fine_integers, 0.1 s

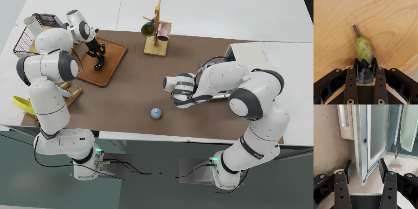R 402 -319 40, 12 -88 -46, 6 -46 89, 50. L 641 430 23, -14 -25 -96, 33 -92 20, 31. Camera -153 8 1077, 40 1 -92, 6 -100 2
40170,-31941,4020,20483,1367,805,5021,64070,43049,2275,28616,4584,-2690,3136

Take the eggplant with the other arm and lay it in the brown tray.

40627,-32698,3937,20552,1650,982,5073,64871,43242,1896,28674,4377,-2719,5600
